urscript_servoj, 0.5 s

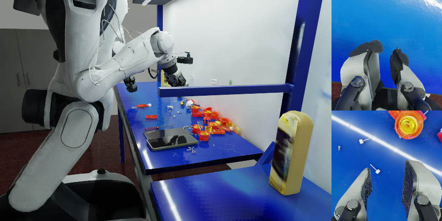R joints -90 -93 63 -123 -97 -5 85, 354 -39 121, 48 25 -84, 47 -88 1, 33. L joints -47 -22 112 -134 -45 14 28, 195 335 61, 39 -11 -91, 35 -90 26, 8. Camera 29 -947 324, 26 92 -29, 96 -27 1
servoj([-1.5627, -1.6280, 1.1027, -2.1424, -1.6930, -0.0798, 1.4846]) # right
rq_move(184) # right
servoj([-0.8249, -0.3918, 1.9577, -2.3382, -0.7841, 0.2447, 0.4925]) # left
rq_move(238) # left

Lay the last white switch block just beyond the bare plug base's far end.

servoj([-1.3779, -1.5051, 1.1460, -1.9979, -1.2353, -0.5394, 1.5279]) # right
servoj([-0.8400, -0.4042, 1.9757, -2.3323, -0.7860, 0.2334, 0.4900]) # left
